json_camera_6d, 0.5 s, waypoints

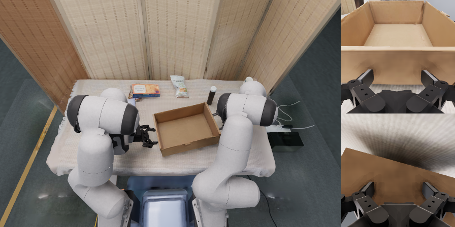R 278 59 1216, -92 29 26, 20 92 -34, 85. L -90 142 1172, 88 8 47, 24 78 -58, 85. Camera 1125, 2 -55 -83
{"right": {"position": [0.278, 0.059, 1.216], "rotation": [0.341, 0.259, 0.903, 0.198, 0.920, -0.339], "gripper": 0.085}, "left": {"position": [-0.090, 0.142, 1.172], "rotation": [0.414, -0.626, -0.661, 0.239, 0.776, -0.584], "gripper": 0.085}}

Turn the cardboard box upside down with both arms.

{"right": {"position": [0.259, 0.032, 1.148], "rotation": [0.381, 0.612, 0.693, 0.227, 0.665, -0.712], "gripper": 0.085}, "left": {"position": [-0.076, 0.093, 1.103], "rotation": [0.260, -0.881, -0.396, 0.203, 0.451, -0.869], "gripper": 0.085}}
